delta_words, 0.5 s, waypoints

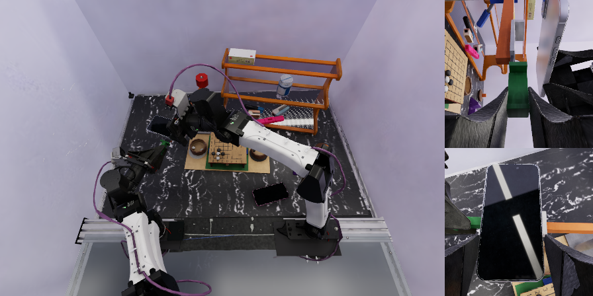R -180 551 408, -88 36 32, 34 0 94, 73. L -242 603 357, 37 -3 93, 0 -100 -3, 20. Camera 845, -3 86 51, 100 4 0

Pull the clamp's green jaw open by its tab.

R left 1 down 22 away 3 tipaway 1 cw 1 tipleft 2 close 41 L right 0 close 20
